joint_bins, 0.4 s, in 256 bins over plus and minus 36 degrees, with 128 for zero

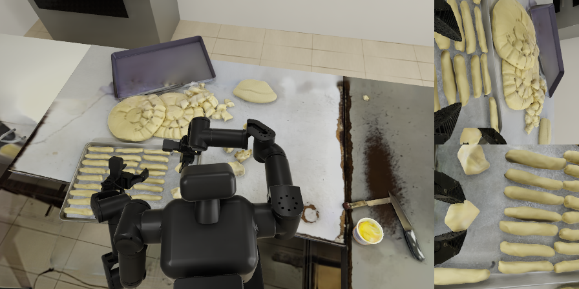R joints -79 -6 89 -86 -59 66 17, 396 148 76, 0 36 -93, 100 -4 -1, 39. L joints 22 13 30 -154 -6 73 -50, 374 337 169, 78 -21 -60, -27 -96 -1, 95. Camera -200 -35 1274, 51 -1 -86, -6 -100 -3

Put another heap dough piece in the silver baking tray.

126 132 131 131 126 128 127 101 128 128 128 128 128 128 128 255
